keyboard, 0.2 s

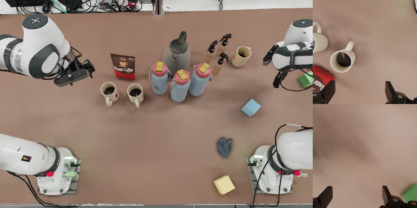R 627 920 477, 23 95 -22, 65 2 76, 86. L -353 773 418, -1 100 1, -92 0 -40, 85. Camera 1036, -2 93 36, 100 2 0

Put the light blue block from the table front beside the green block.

R> a25 f2 s10 e1 x1
